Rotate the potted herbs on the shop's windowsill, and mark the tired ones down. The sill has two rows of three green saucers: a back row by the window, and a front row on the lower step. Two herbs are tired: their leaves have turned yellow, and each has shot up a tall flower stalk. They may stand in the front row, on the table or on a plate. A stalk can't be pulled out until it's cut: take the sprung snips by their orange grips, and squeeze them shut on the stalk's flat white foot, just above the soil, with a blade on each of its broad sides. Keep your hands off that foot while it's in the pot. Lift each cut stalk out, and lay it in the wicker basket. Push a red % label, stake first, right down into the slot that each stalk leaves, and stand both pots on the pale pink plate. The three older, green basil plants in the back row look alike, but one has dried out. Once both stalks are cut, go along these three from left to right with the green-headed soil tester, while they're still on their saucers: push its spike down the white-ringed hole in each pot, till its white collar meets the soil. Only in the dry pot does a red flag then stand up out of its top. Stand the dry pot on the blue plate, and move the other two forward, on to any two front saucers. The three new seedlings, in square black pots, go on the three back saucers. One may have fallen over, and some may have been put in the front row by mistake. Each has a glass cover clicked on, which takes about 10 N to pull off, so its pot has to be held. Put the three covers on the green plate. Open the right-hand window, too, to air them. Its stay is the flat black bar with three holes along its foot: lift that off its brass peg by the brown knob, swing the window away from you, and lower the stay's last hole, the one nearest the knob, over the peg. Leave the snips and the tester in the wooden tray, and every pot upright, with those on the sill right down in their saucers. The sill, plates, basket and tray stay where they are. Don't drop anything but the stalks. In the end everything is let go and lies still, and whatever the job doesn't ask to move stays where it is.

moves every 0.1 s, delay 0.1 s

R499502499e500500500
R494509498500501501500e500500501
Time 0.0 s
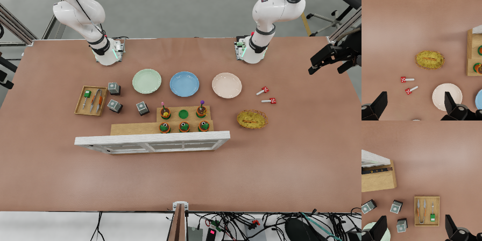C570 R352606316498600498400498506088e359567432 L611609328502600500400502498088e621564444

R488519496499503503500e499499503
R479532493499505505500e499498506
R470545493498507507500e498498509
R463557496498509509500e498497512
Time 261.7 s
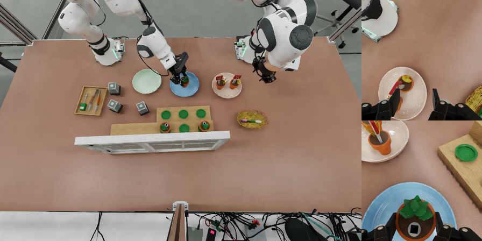C570 R501713391548585478459500409060e404579435 L597676375511595529554519418054e554603467

R500509511499495496490
R500509509499496496490
R500505507499497496490
R501504506499498497490
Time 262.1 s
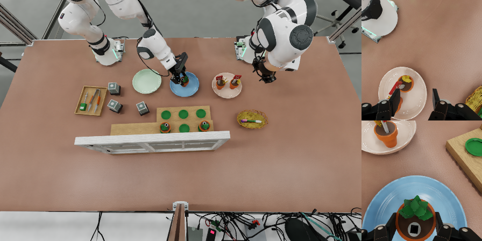C570 R501718394548585479462499408060e407581434 L597676375511595529554519418054e554603467

R502502505499498497490
R503501504499498496490
R504501504499498496490
R504502504499498496490
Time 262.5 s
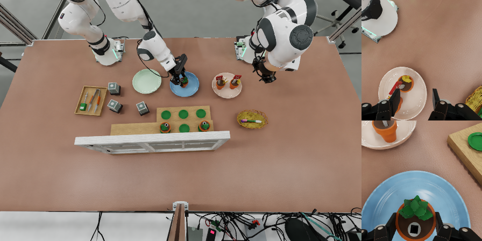C570 R500721394548585480462499408060e408583433 L597676375511595529554519418054e554603467

R505502503499498496490
R506500503499498496490
R505500503499498497490
R504500503500498497490
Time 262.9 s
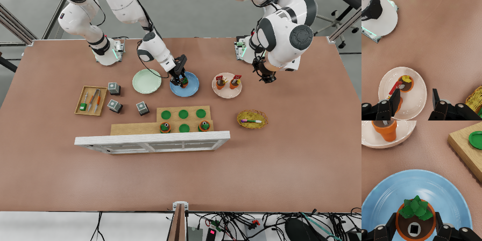C570 R500722394549585479462499407060e410584433 L597676375511595529554519418054e554603467

R504500503500498497490
R504500503500498497490
R504500503500498497490
R504500503500498497490
R504500503500499498526
R502499503500499499526
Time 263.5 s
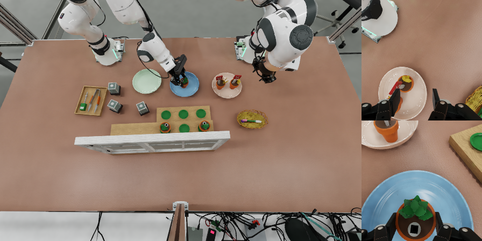C570 R500722395550584480463500407060e410585432 L597676375511595529554519418054e554603467

R502499503500500499526
R502498501500500499515
R501497499
R500497498
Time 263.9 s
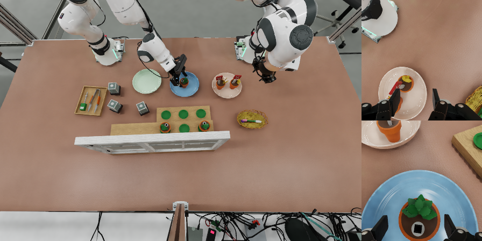C570 R501723396551584480464500407086e410585432 L597676375511595529554519418054e554603467

R500497498
R500497499
R499498500
R499498500
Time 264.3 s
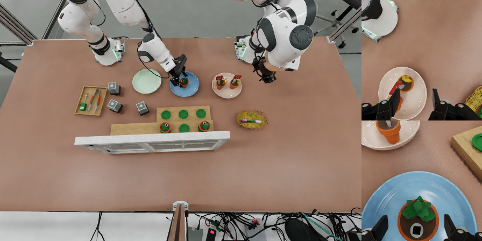C570 R501723395552583480464500407086e410585432 L597676375511595529554519418054e554603467

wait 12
R498501501
R498501501
R498501501
R498501501
R498501501
R498501501
hold
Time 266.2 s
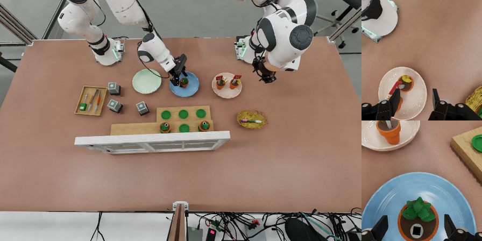C570 R501722395552583480464500407086e410585432 L597676375511595529554519418054e554603467

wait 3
R496493501
R492487503
R488481504
R486478505
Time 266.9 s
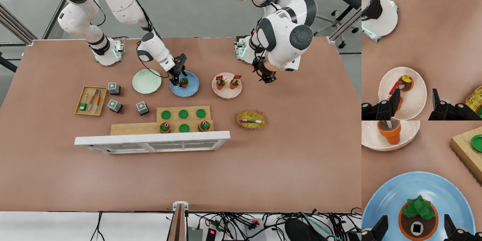C570 R500721396552583480464500407086e409584432 L597676375511595529554519418054e554603467

R480466507
R476456509
R480450508
R485447507
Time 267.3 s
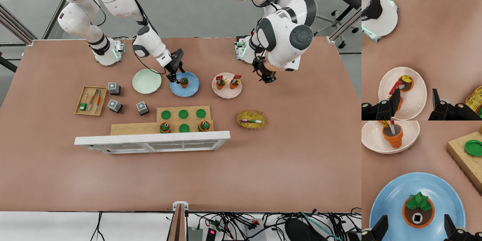C570 R496712397551583480463500407086e401577436 L597676375511595529554519418054e554603467

R491461505
R495477503
R498492503
R501501503
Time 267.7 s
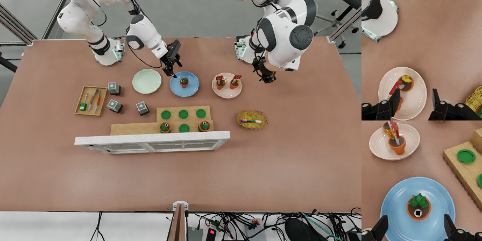C570 R492700398551583479464499407086e389570440 L597676375511595529554519418054e554603467

R504504502
R505502501
R505502499
R504502498
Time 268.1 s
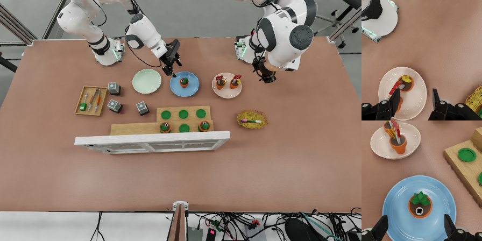C570 R492700399551584480463500407086e389570441 L597676375511595529554519418054e554603467

R504502498
R505502498
R505501498
R505500498
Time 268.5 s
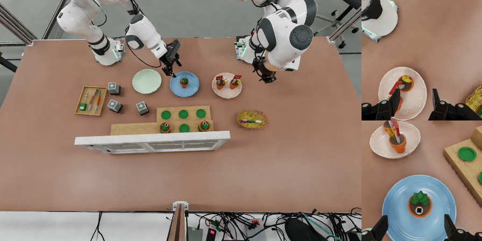C570 R492701399551584480463500407086e389570440 L597676375511595529554519418054e554603467

R504499499
R503499499
hold
hold
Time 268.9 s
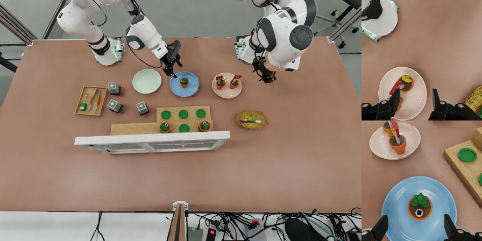C570 R493701398551584480463500407086e390571440 L597676375511595529554519418054e554603467

hold
R503499496e502501499
R512497481500503499500e508504495
R524495459499507497500e517510487
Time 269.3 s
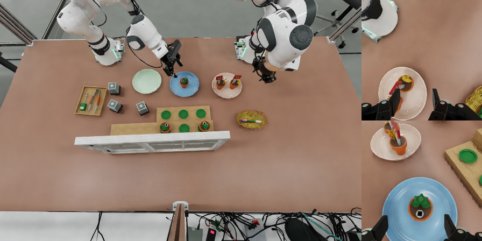C570 R494700398552583480463501407086e390571439 L597676375511595529554519418054e554603467

R536495432498511495500e528518480
R545496410497514494500e537527472
R550498394497516494500e545535466
R550500384496517493500e548542463
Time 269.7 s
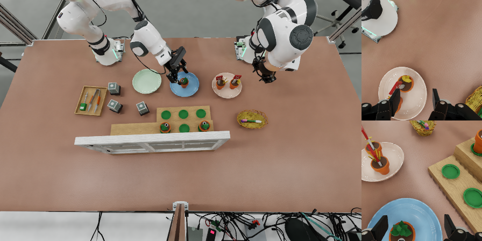C570 R502697379554579473453502412086e396575434 L597676375511595529554519418054e554603467

R546501379495517493500e547548462
R540501381494516494500e544551465
R533501390493514494500e539550469
R528499406494513495500e534547475
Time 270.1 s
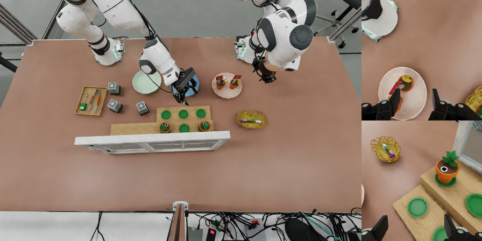C570 R513696344554573459439501421086e407587423 L597676375511595529554519418054e554603467

R523498427494510496500e527540482
R518498451496506498500e520529490
R513497473498504499500e513517497
R509496488
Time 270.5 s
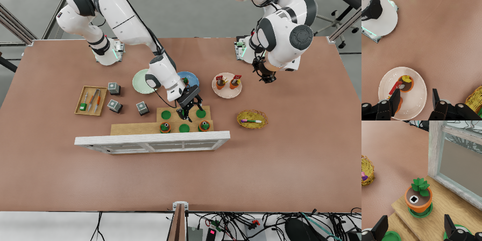C570 R518697322553568450431500427086e414597416 L597676375511595529554519418054e554603467

R506495496
R504494500
R504495501
R503496502
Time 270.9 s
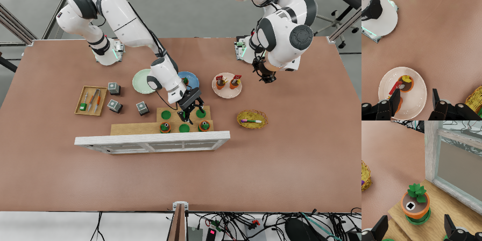C570 R519696320553567449430501428086e415600415 L597676375511595529554519418054e554603467

R503496502
R502497502
R499498501
R497498499
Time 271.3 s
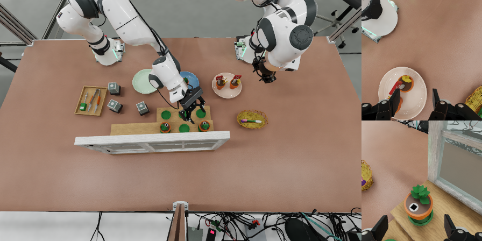C570 R521696321553568449431500428086e415600416 L597676375511595529554519418054e554603467

R496499498
R496499498
R497499500
R499499501
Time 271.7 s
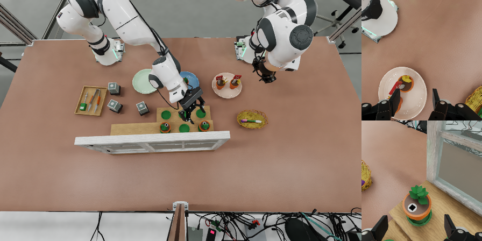C570 R520696320552568449430500428086e415599416 L597676375511595529554519418054e554603467

R499499502
R499499502
R499499502
hold
hold
R498500501
R498501501
R498501501
R498501501
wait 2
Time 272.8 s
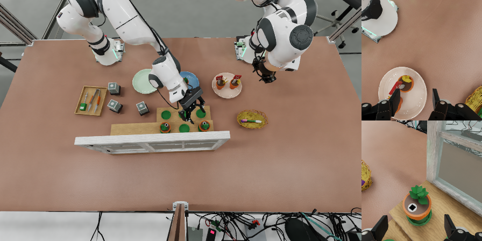C570 R520696320552568449430500428086e415599417 L597676375511595529554519418054e554603467

hold
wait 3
R508508494
R514515489
R518520485
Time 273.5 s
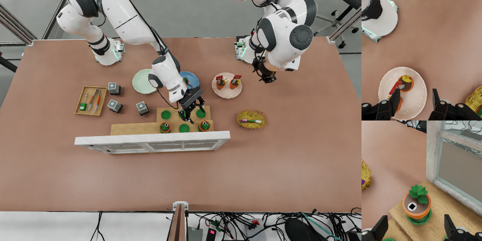C570 R520696320552569449430500428086e415599417 L597676375511595529554519418054e554603467

R523522481
R524522479
R523520479
R521517480
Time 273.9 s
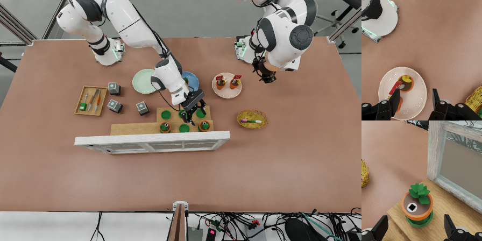C570 R522700319551570450430499428086e417603415 L597676375511595529554519418054e554603467

R519514481
R517512483
R516511484
R516511484
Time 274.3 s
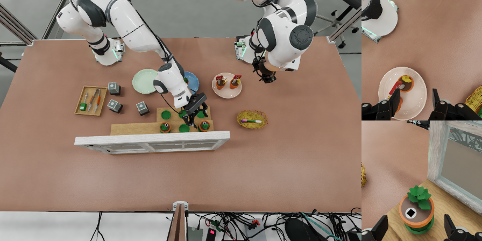C570 R525703316551569449431499428086e419608414 L597676375511595529554519418054e554603467

R515511486
R514509487
R512508489
R511507490
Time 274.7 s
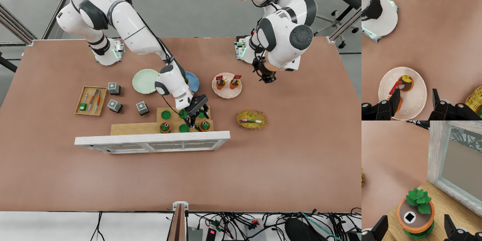C570 R526704315551569449431498428086e420610413 L597676375511595529554519418054e554603467

R510506491
R510506492
R509504492
R509500493
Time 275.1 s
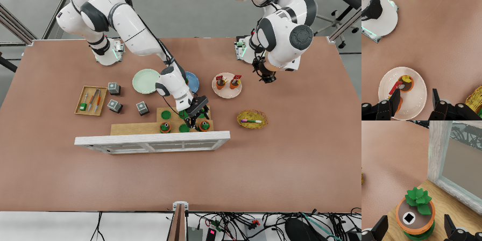C570 R527706314551570449430499428086e420612412 L597676375511595529554519418054e554603467

R507496495
R505494497
R503495500
R500497501
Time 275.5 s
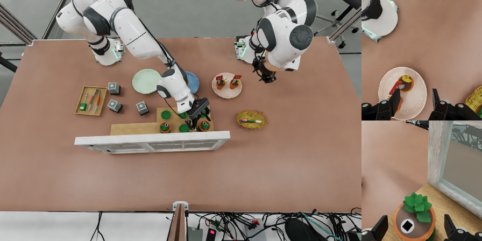C570 R529707312552568449430500428086e421615410 L597676375511595529554519418054e554603467

R499499502
R498500502
R498500502
R498500502
R498500502
R498500502
R498500502
R498500502
R498500502
R498500502
R498500502
R498500502
R499499502
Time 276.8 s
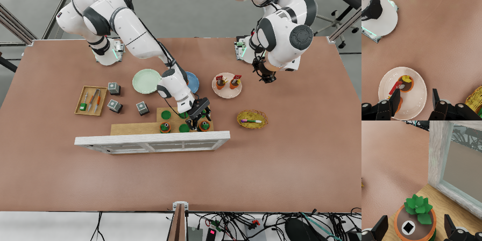C570 R529706312553568449430500428086e421615410 L597676375511595529554519418054e554603467

R499498502
R499498501
R499498501500500500460
R500498501500500500460
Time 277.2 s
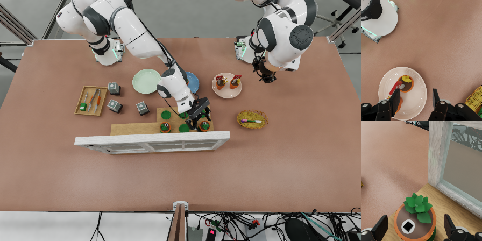C570 R529706312552568449430500428085e421614410 L597676375511595529554519418054e554603467

R500499501499499500462
R500500501499499500479
R500500500499500500486
R501500500499500500486
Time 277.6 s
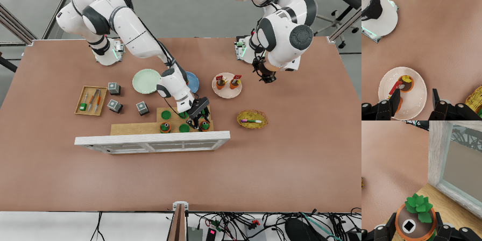C570 R529706312552568449430500428060e421614411 L597676375511595529554519418054e554603467

R501500500500500500486
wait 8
R500491499
R500482499
R499475504499498500490
R498471509500497500490
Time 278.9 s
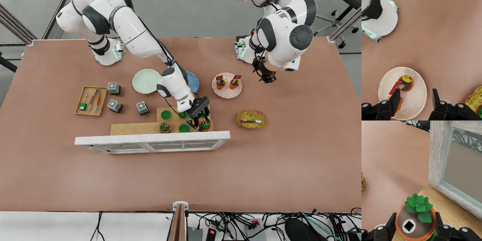C570 R529704312553568449430500428060e420613411 L597676375511595529554519418054e554603467

R497475518500496501490
R496479526501494501490
R495487537501492501490
R495493545501491501490
